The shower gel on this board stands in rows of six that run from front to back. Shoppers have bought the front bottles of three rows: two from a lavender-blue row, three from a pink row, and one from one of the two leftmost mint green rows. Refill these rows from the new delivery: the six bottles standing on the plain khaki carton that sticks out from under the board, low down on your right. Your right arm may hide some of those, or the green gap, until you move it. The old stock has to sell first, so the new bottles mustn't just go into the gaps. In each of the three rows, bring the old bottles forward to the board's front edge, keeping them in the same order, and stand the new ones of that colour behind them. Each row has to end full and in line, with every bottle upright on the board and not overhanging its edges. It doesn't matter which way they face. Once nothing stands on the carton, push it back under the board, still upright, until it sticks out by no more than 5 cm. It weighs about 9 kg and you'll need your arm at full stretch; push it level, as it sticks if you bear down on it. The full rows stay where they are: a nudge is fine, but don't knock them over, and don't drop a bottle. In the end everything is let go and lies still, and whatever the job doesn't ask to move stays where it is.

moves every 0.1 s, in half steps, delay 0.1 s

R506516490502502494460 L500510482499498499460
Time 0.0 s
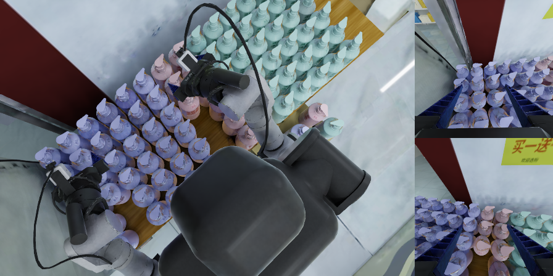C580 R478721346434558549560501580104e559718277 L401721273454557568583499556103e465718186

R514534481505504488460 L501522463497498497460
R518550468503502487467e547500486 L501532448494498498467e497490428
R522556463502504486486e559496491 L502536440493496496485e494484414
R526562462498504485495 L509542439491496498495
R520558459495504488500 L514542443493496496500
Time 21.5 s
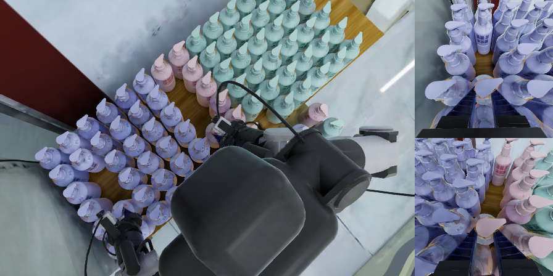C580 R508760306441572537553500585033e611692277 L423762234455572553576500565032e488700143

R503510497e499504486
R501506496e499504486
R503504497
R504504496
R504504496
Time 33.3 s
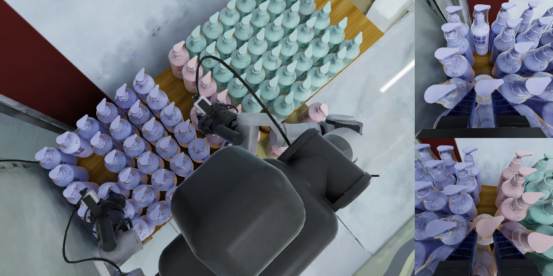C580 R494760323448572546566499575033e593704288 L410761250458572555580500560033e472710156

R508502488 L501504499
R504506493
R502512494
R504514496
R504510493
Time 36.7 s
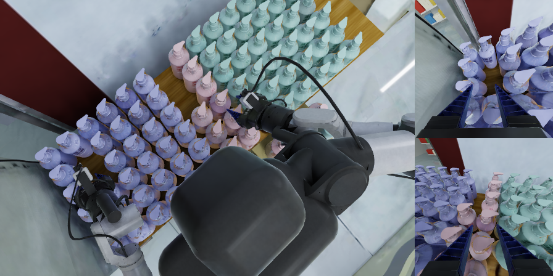C580 R523746327432556547557501582056e623667279 L399747263443567548578527556055e462715173

R571504523497506492500e512454481 L451506552504500490500
R573506517495510490500 L451508552505502488500
R571510501492518488500 L451508550508500485500
R563512489492520488500 L454508545508500485500
R539506486494512495500 L469504529505500491500
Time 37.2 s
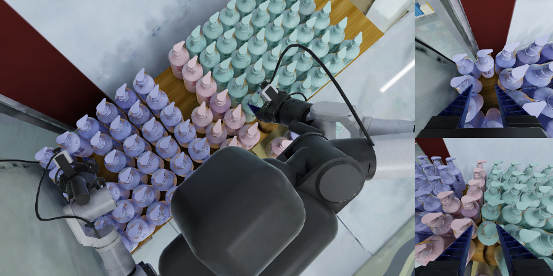C580 R542748331442565550565500576056e626656275 L387748277451570552581514556055e450714186

R526504486494512495500 L474504523504500493500
R522504482494514495500 L476506524504500490500
R516504479494512495500 L476504521505500491500
R515506484496510496500 L481504518502500494500
R510504485497508497500 L484504512501500496500
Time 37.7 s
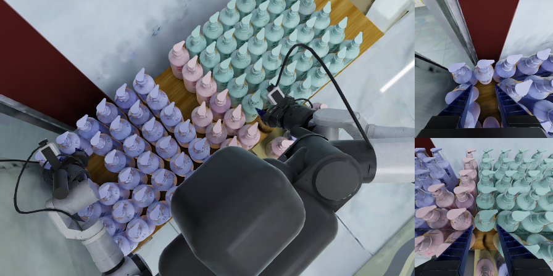C580 R548749327451570553573499568056e627653271 L382749284457571556582506556055e444711192

R508502491499506499500 L491502508
R502500494 L492504503501500496500
R503500497499502499500 L493504507
L489500509501500499500
R500500497 L492502509503500497500
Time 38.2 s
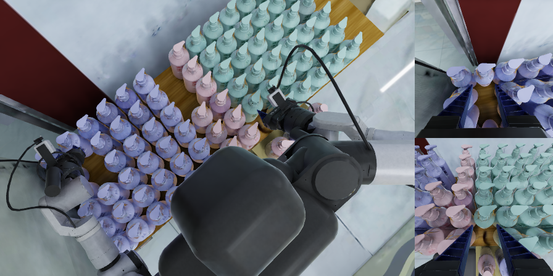C580 R550750326455571553576500565056e627654269 L379750286460572556583502556055e442710194

L491502508
R503500497 L492504503
L496502502
hold
hold
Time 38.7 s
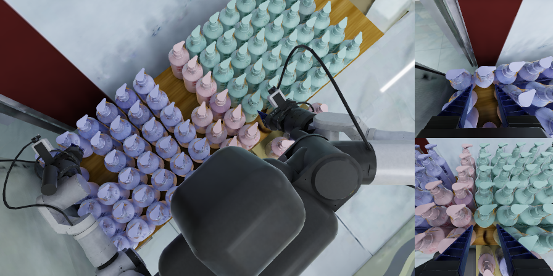C580 R550750325455572553576500565056e627654269 L378750288461572557583500556055e441709196

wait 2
R491516510 L491516510500500497500
R481530521 L483530522
R478538528 L480538528
R478536528 L483538528
R483528522 L487530521
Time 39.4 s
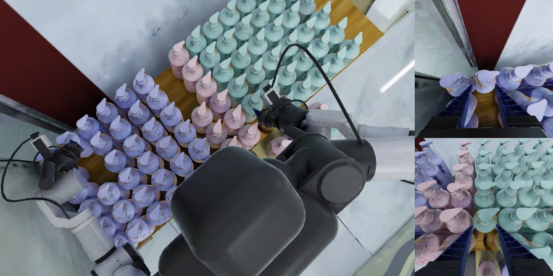C580 R547756329455572553576500565056e626661274 L374755292461572558583500556055e439707201

R487522518 L491524516
R490520515 L494522516
R491516513 L495518514
R492514509 L498516511
R493512507 L499512510
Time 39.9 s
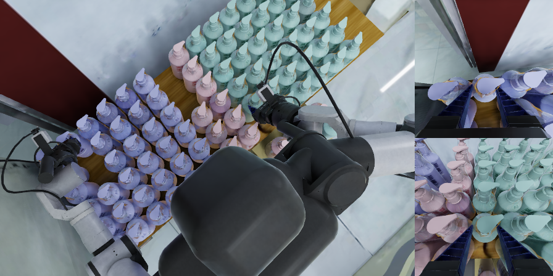C580 R543761333455572553576500565056e624667278 L371761296461572557582500557055e438705206

R498506506 L500508506
R500502503499502499460 L502502504500502500460
R501502501499502499460 L503502503500500500460
R497500500500500500460 L501502501500500500460
R497498500500500500468 L503502500500500500467
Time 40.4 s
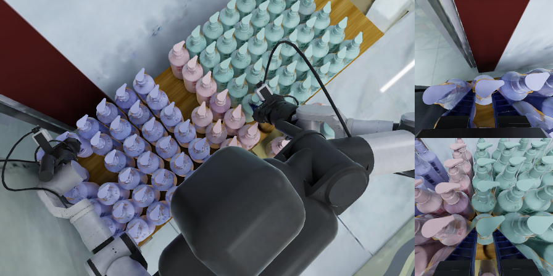C580 R543762334456572553577500564032e623669279 L371762297461572557583499556033e438705207

R497498500500500500469 L503502500500500500467
R497500500500500500469 L501502499500500500467
R499490501 L500490500
R499478501 L500480500
R499480501 L499482501
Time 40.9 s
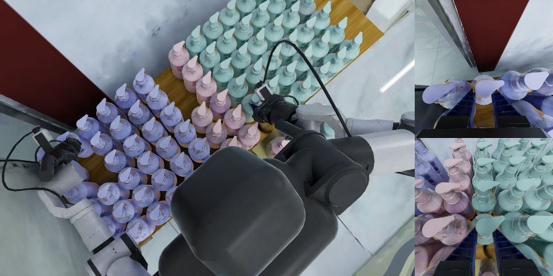C580 R544761333456573553577500564032e623668280 L371762297462573557583499556033e438705207

R495490503 L495484506
R496496502 L493484507
R496496502 L493486507
R496496504 L493486507
R496494504 L493486507
R497496503 L496486507
R496496502 L498490506
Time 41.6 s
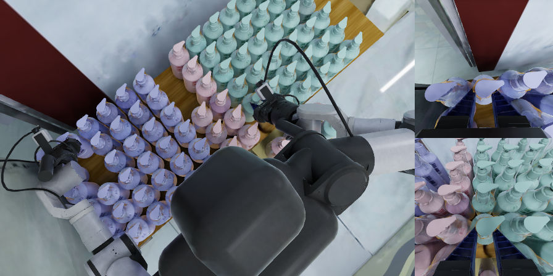C580 R543760333456573553577500564032e623667280 L371761296462573557583499556033e438705206

L497494503e491496495
Le493496493
hold
hold
hold
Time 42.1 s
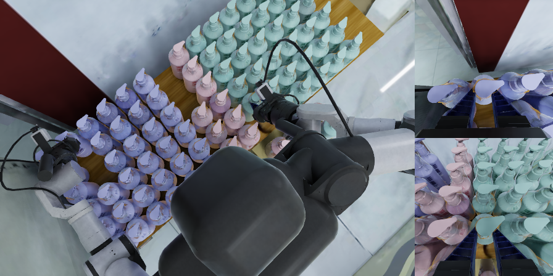C580 R543759334456572553577500564032e623667280 L371760297461572557583499556033e437704206

hold
hold
hold
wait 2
R509502490 L509500490
R519502479 L519500479
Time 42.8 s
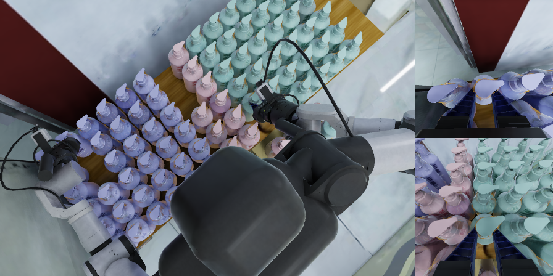C580 R543759334456572553577500564032e624666279 L371759297461572558583499556033e437705205

R534506458 L532506458
R545506446 L542506447
R550506440 L546504442
R549506442 L546502442
R534504458 L546502442
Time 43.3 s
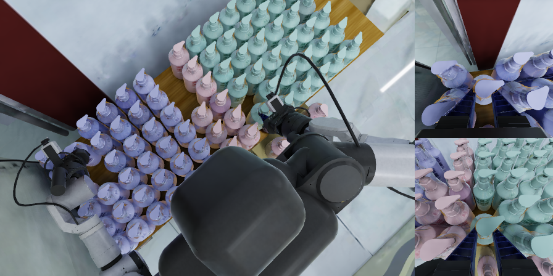C580 R552760323455572553576499565032e626662266 L381760286462572558583499556033e443710193

R524504473 L546504442
R514508491 L544504445
R508514494 L537502450
R503512497 L526502462
R500506497 L521502470499500499490
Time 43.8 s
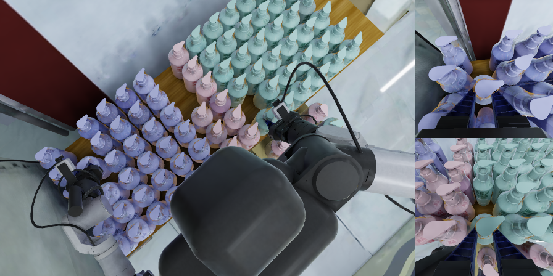C580 R556761318456572553577499564032e626660258 L392760273462572558583499556033e452714179

R503504497 L518502473
R503504497 L517502475
R503504497 L513502479
R503502497 L510502482
L508502485
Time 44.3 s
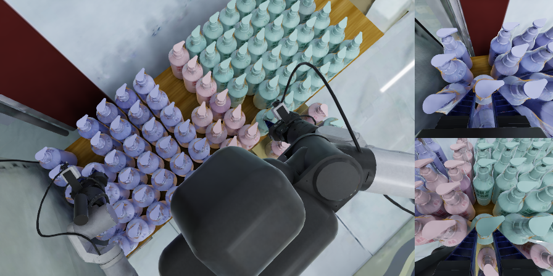C580 R556762318456572553577500564032e626660258 L396760268462572558583499556033e456714174

L506502487
L505502488
L502508491
L500512494
L498514496
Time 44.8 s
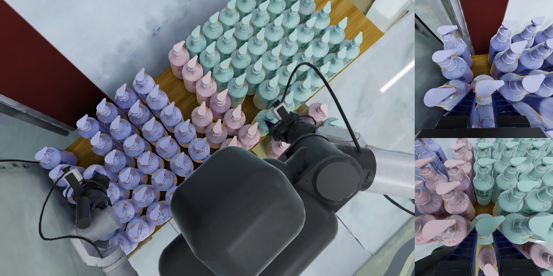C580 R556762318456572553577500564032e626660258 L397761267462572558583499556033e457714172

L501512496
L501506496
L503504497
L503504497
L503504497
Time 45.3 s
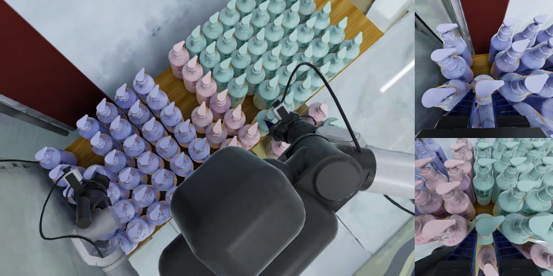C580 R556762318456572553577500564032e626660258 L397762266462572558583499556033e457714172

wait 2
R500500500500500500519 L501502499499500499517
R500500500500500500519 L501502499499500499517
R500500500500500500516 L501502499500500500515
R503504497 L501506496
R503504497 L501506496
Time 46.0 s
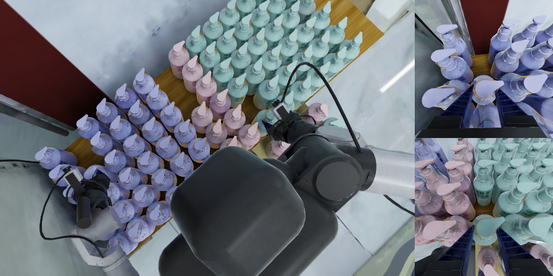C580 R556761318455572553577500564050e626660258 L397761267462572558583499556049e458714172

R501504499
hold
R511484488506500502500 L508484485
R521464476512502508500 L518466471
R529446470520508507500 L519434469
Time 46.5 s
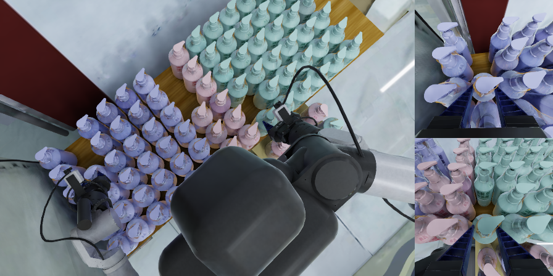C580 R557759316454569555576499565050e624660251 L398760264462573557583499556050e458714171

R531432474529512507500 L521412470
R511442494529516504500 L526424483506500505500
R495458517527518500500 L535448491510500509500
R467476537518514500506 L546474493513500509500
R456494549511512499506 L548486494513500509500
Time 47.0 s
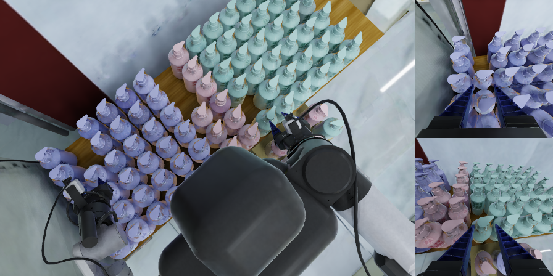C580 R559746315460553575583488554051e608661220 L406744259459569560583500556050e462712163

R445498556503506500500 L531498495507500504500
R445500556497504500500 L511498499
R442500553492500500500
R445502550486498501500
R462498533492496500500
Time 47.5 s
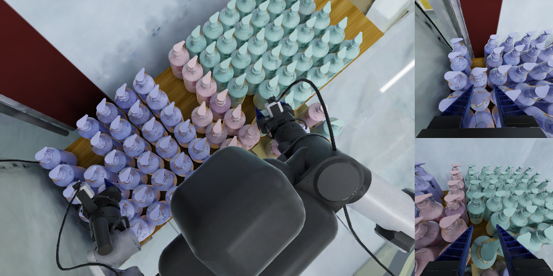C580 R549748327466555576587487548055e615674235 L410743258457565563583500556050e470712159

R469498529489494501500
R473506527482496500500
R468494533489494501500e508512587
R475498526492494500500e501508562
R483500522493496499500
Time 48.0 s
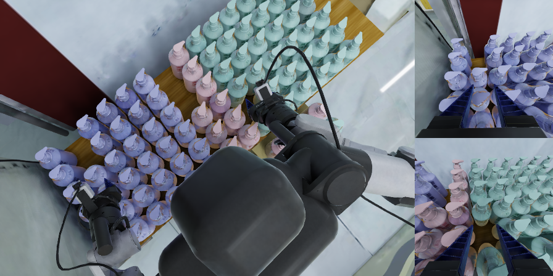C580 R540749335462565566585495553055e621678262 L411743258457565563583500556050e470712159

R488500519493498499500
R488500516493498499500
R492500515496498499500
R494500513496498499500
R494500510496498499500
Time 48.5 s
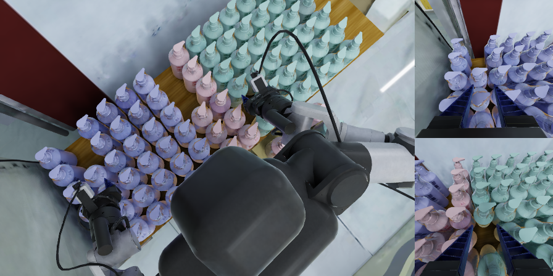C580 R537750339461570560584499555055e620678273 L411743258457565563583500556050e470712159

R492498512496498499500
R494500510
R498500509
hold
hold
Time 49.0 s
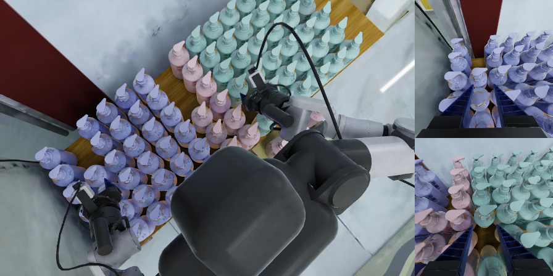C580 R536750341461572558583500556055e620678278 L411743258457565563583500556050e470712159

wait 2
R489514512
R482528524
R479536530
R480536528
R483528522
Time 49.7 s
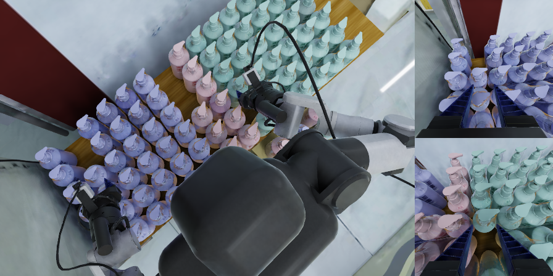C580 R533755345461572558583499556055e616683281 L411743258457565563583500556050e470712159

R487522518
R490518515
R491516513
R492514509
R493512507
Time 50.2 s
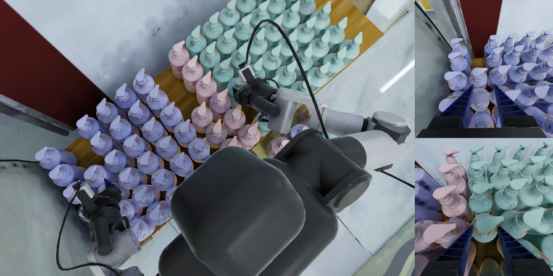C580 R530761350461572558583499556055e613687285 L411743258457565563583500556050e470712159

R495506503
R497502500499498501460
R499500499499498501460
R503500503501500499460
R503500500500500497468
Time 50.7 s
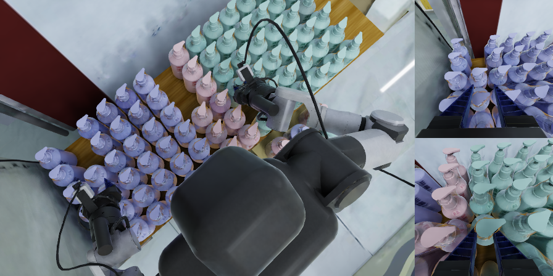C580 R529762350460572558583500556033e612688285 L411743258457565563583500556050e470712159

R503500500499500499468
R500500500500500500468
R500490500
R500480500
R497482503
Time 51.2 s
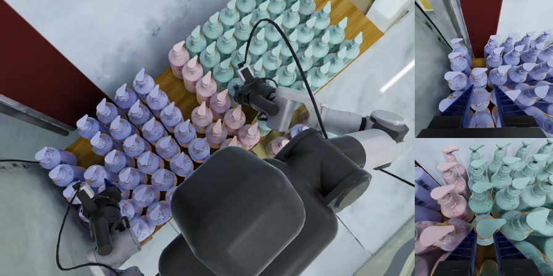C580 R530762350461572557583500556033e612688285 L411743258457565563583500556050e470712159

R492484506
R493488505
R493488505
R493490505
R493490505
R493492505
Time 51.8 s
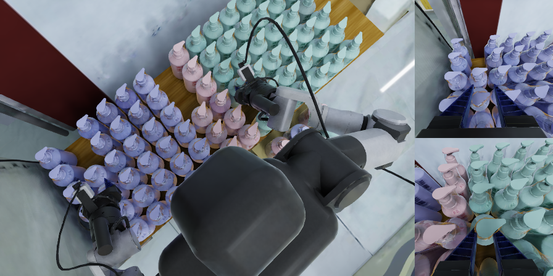C580 R530760350462573557583500556033e613687286 L411743258457565563583500556050e470712159

R495494503
R496496502
hold
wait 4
R509500490
R519502479
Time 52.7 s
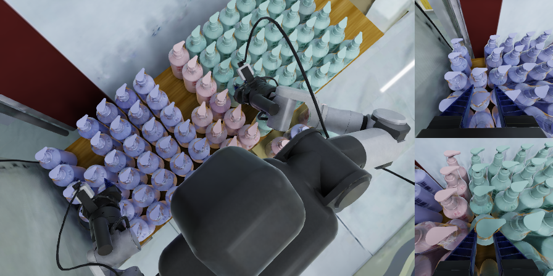C580 R529759350461572558583500556033e613686285 L411743258457565563583500556050e470712159

R534506458
R540506450
R529506461
R524504470
R522502472
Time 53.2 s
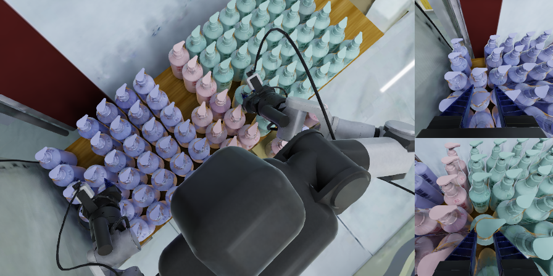C580 R537760342461572558583499556033e618682277 L410743258457565563583500556050e470712159

R522506469
R520504475
R513502482
R510502485
R508502485
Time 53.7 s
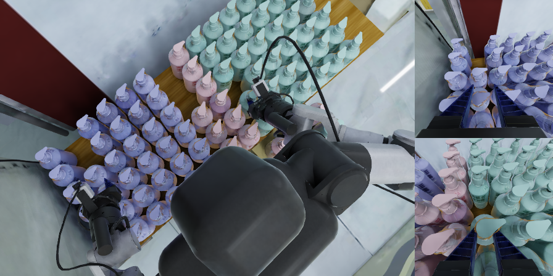C580 R541760337461572558583499556033e620679271 L410743258457565563583500556050e470712159

R508502485
R508502488
R505508491
R501512496
R502514494
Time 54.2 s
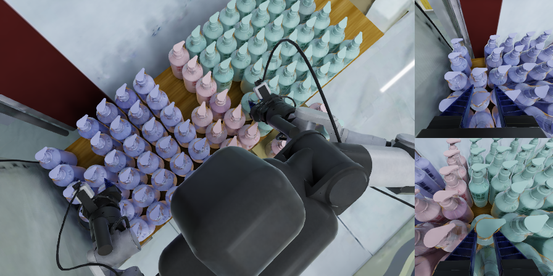C580 R542760335461572558583499556033e621678268 L410743258457565563583500556050e470712159

R503508497
R500504497
R500504497
R500504497
R501504496
R501504496
hold
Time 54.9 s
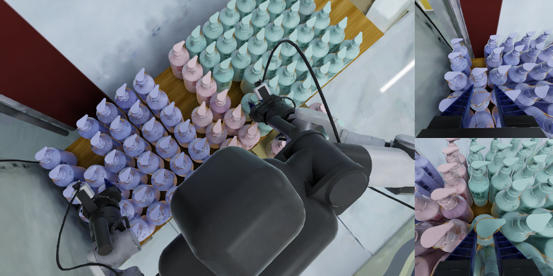C580 R542761335461572558583500556033e621679268 L410743258457565563583500556050e470712159

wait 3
R500500500499500499518
R500500500499500499518
R501500501500500500515
R504504498
R505504497
R504504498
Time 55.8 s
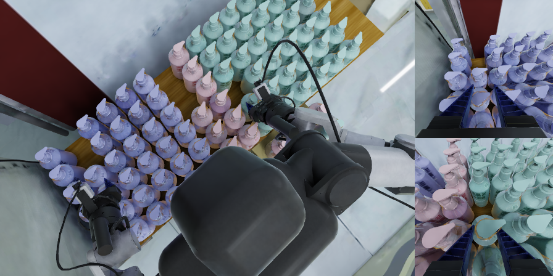C580 R542761335461571558582500557049e621678267 L410743258457565563583500556050e470712159

R501502499
R509486487507500501500
R517468475514500505500
R522450466524500506500
R524438467534500504500
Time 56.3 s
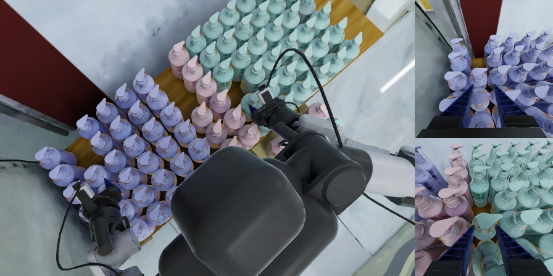C580 R544757332459566563582496557049e620677258 L410743258457565563583500556050e470712159

R513446479534500498500
R504456498534498492500
R480474522523498489507
R468494539512502487507
R449494551504500490500
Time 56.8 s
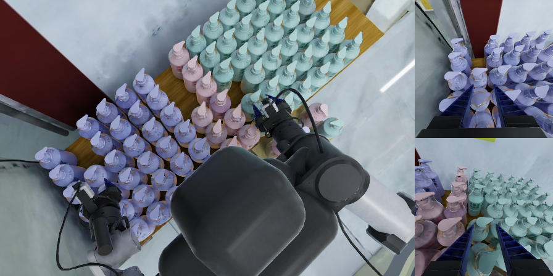C580 R545746331462550578581476554054e612679236 L410743258457565563583500556050e470712159

R445496553500500492500
R442496556493500496500e487566596
R444500554485502502500
R451498555481502507500
R459500549479502508500
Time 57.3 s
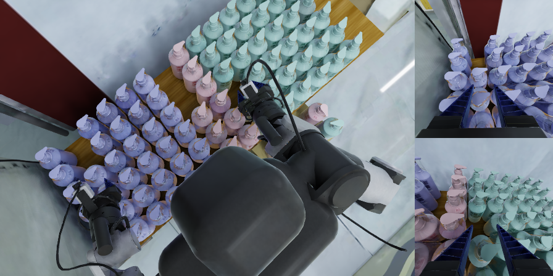C580 R533748344466559574581478555056e610694258 L410743258457565563583500556050e470712159

R471498541485502505500
R476498533486502506500
R479500527486502506500
R485500526490500505500
R487500521492500503500
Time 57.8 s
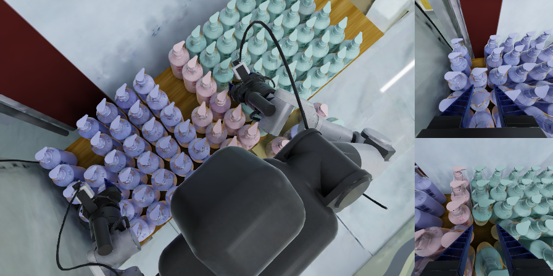C580 R526749352463568564582492556056e607697276 L410743258457565563583500556050e470712159

R491500516493500502500
R491498513495500503500
R494498513
R494498513496502502500
R492500512495500503500
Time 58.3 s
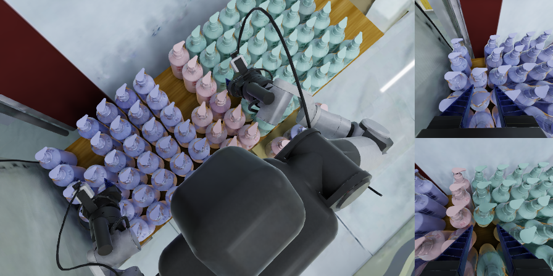C580 R523750354462571559583497556056e606697282 L410743258457565563583500556050e470712159

R492498512496500502500
R495498509
R498496506
hold
hold
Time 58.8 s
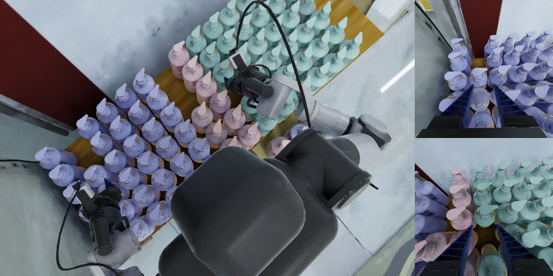C580 R522750356461572557583500556056e604697286 L410743258457565563583500556050e470712159

R492514515
R485528526
R479536530
R479534527
R483528522
R486522519
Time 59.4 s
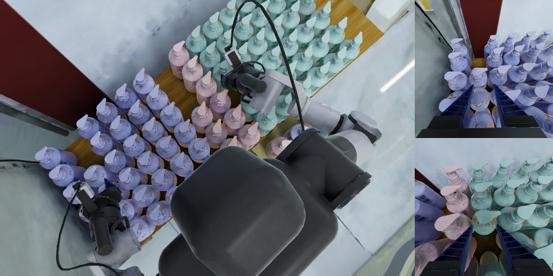C580 R519757362462572558583499556056e600700289 L410743258457565563583500556050e470712159

R487518515
R488516513
R491512510
R492510509
R493504505501500501460
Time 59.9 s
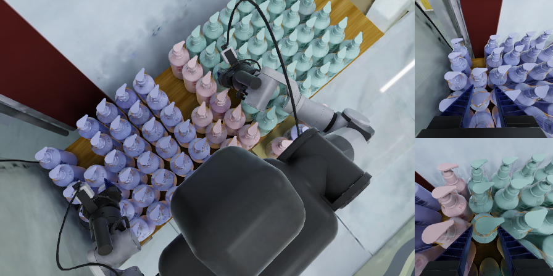C580 R517761365462572558583499556056e596701291 L410743258457565563583500556050e470712159

R496500502500500503460
R496500499499500501460
R499500499500500500467
R499500499500500500468
R499500499500500500468
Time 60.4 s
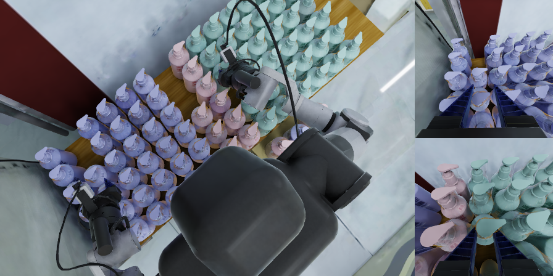C580 R516762366461572558583500556033e596702291 L410743258457565563583500556050e470712159

R499490499
R499480499
R499482501
R496484507
R495486509
R493486507
